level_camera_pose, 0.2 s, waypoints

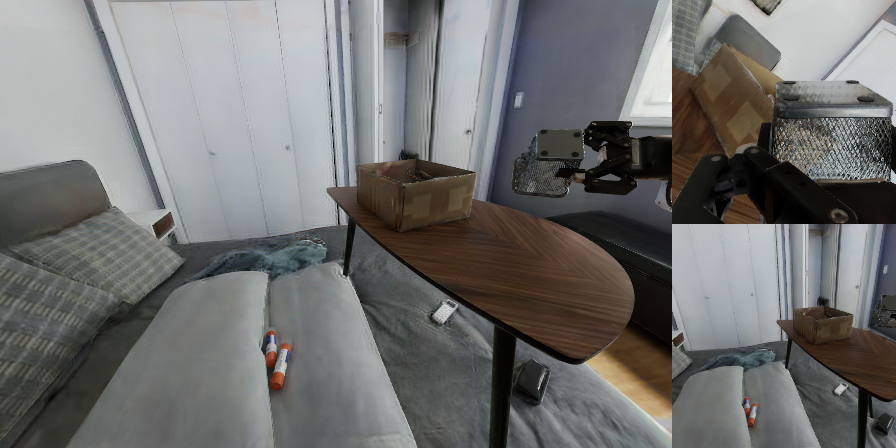R 424 103 515, -91 -2 42, 32 -68 66, 78. Camera 257, -2 41 91, 100 4 0
R606526379409498542532432566078

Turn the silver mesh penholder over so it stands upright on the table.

R608528378405499532509403524050
